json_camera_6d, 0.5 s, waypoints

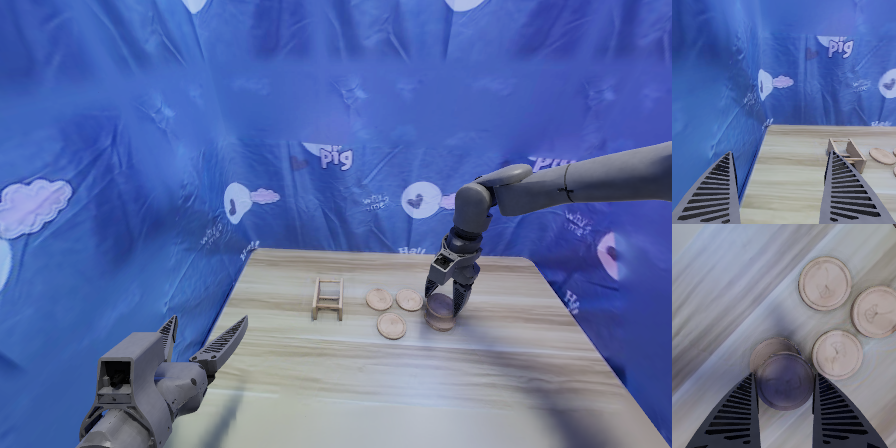R 291 216 745, 0 81 58, -65 -44 62, 75. L -232 180 496, 0 -26 96, 100 0 0, 119. Base. Camera 660, 0 -81 -58
{"right": {"position": [0.291, 0.216, 0.745], "rotation": [-0.759, 0.378, -0.529, -0.651, -0.439, 0.619], "gripper": 0.075}, "left": {"position": [-0.232, 0.180, 0.496], "rotation": [0.002, -0.965, -0.263, 1.000, 0.001, 0.002], "gripper": 0.119}, "base": [0.000, 0.000, 0.000]}

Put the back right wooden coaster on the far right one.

{"right": {"position": [0.286, 0.227, 0.734], "rotation": [-0.764, 0.377, -0.523, -0.645, -0.448, 0.619], "gripper": 0.067}, "left": {"position": [-0.232, 0.180, 0.496], "rotation": [0.002, -0.965, -0.264, 1.000, 0.002, 0.002], "gripper": 0.119}, "base": [0.000, 0.000, 0.000]}
